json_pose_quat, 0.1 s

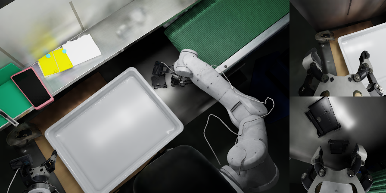R 440 -356 41, 13 4 -99, 64 -76 5, 98. L 456 342 230, 79 -21 -58, -25 -97 1, 120. Camera 204 3 1305, 19 -13 -97, -58 -81 0
{"right": {"position": [0.440, -0.356, 0.041], "rotation": [0.004, 0.937, 0.344, 0.067], "gripper": 0.098}, "left": {"position": [0.456, 0.342, 0.230], "rotation": [0.063, 0.881, -0.109, 0.455], "gripper": 0.120}}

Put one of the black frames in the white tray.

{"right": {"position": [0.441, -0.355, 0.034], "rotation": [0.001, 0.937, 0.344, 0.067], "gripper": 0.097}}
